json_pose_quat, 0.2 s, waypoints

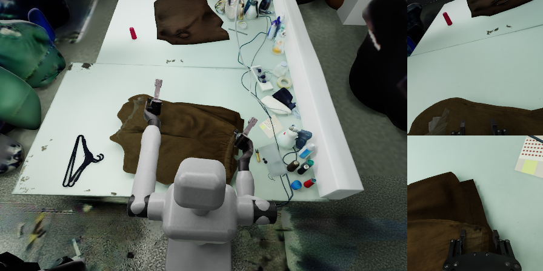R 575 -238 51, 65 -11 -75, -45 -85 -27, 52. L 763 358 132, 73 27 -63, 10 -95 -29, 50. Camera -149 -1 1288, 49 1 -87, 5 -100 2
{"right": {"position": [0.575, -0.238, 0.051], "rotation": [0.044, -0.896, 0.270, -0.350], "gripper": 0.052}, "left": {"position": [0.763, 0.358, 0.132], "rotation": [0.156, -0.901, 0.015, -0.404], "gripper": 0.050}}

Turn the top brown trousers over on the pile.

{"right": {"gripper": 0.053}, "left": {"position": [0.758, 0.358, 0.123], "rotation": [0.155, -0.906, 0.015, -0.394]}}
